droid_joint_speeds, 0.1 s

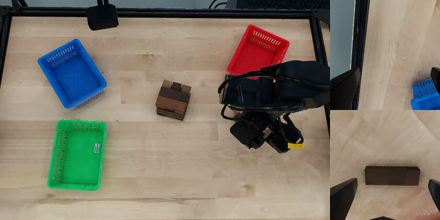R joints -12 93 54 -52 0 -56, 52 -208 40, 0 -1 -100, 72 69 0, 79. L joints 45 130 122 -81 0 34, 313 145 112, 1 -2 -100, -98 -18 -1, 79. Camera -118 16 708, 29 -3 -96, -1 -100 3

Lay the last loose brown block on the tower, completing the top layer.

[-0.01, 0.10, -0.14, 0.23, 0.00, -0.02, 0.00, 0.00, 0.00, 0.00, 0.00, 0.00, 0.00, 0.00]
